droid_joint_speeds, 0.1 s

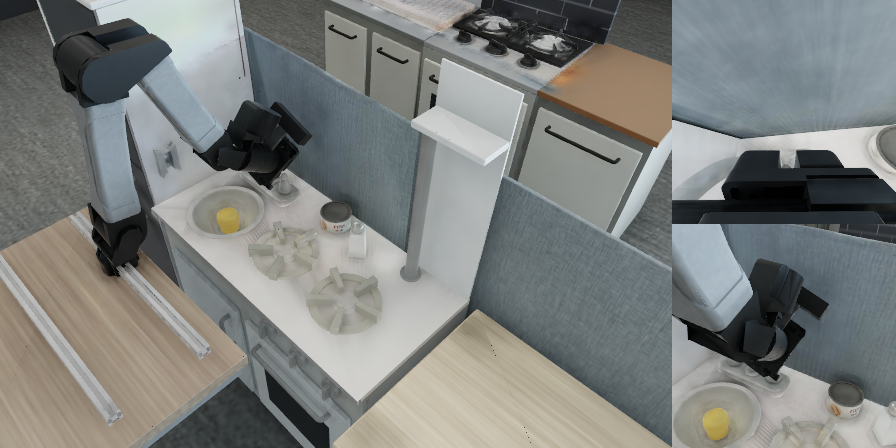R joints -2 98 31 28 -15 14, 365 38 49, 76 22 -62, -1 -94 -34, 0. Camera -179 -695 796, 50 51 -70, 71 -70 0

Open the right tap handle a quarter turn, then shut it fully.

[-0.13, -0.01, 0.01, -0.05, -0.12, -0.09, 1.00]
